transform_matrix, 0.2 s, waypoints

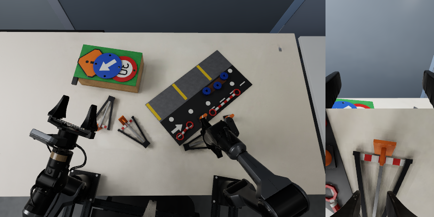R 206 -213 68, 15 -5 -99, -90 -42 -11, 29. L 238 234 358, 93 -27 24, -33 -91 25, 100. Camera 43 -14 970, 30 0 -95, 4 -100 1
right matrix: 0.413 -0.899 0.145 0.206 -0.904 -0.424 -0.053 -0.213 0.109 -0.109 -0.988 0.068; gripper: 0.029
left matrix: -0.153 -0.331 0.931 0.238 0.313 -0.910 -0.273 0.234 0.937 0.249 0.243 0.358; gripper: 0.100

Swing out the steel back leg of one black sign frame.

right matrix: 0.371 -0.924 0.089 0.205 -0.917 -0.380 -0.120 -0.212 0.144 -0.037 -0.989 0.061; gripper: 0.028
